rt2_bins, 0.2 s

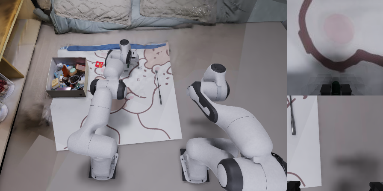R 322 -302 310, -2 -2 -100, 3 -100 2, 78. L 807 205 29, 14 -3 -99, 0 -100 3, 10. Camera -174 48 1219, 47 0 -88, 3 -100 1

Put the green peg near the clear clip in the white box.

0 128 128 128 128 128 128 0 128 128 131 129 127 128 242
